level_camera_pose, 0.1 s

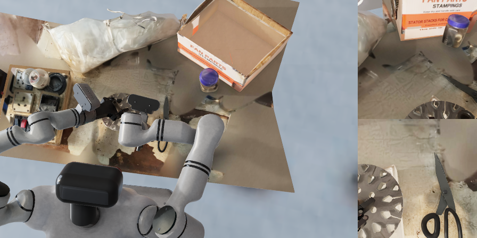R -118 1348 202, 9 99 8, 97 -6 -25, 10. L -228 1354 307, 61 72 34, 58 -11 -81, 39. Camera 1462, -2 98 19, 100 2 0
R471837301509599508597494475010 L443839327561572534558489419039

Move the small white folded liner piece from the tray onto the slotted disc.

R470837301508599508597494477000 L440839325558574533559489420048
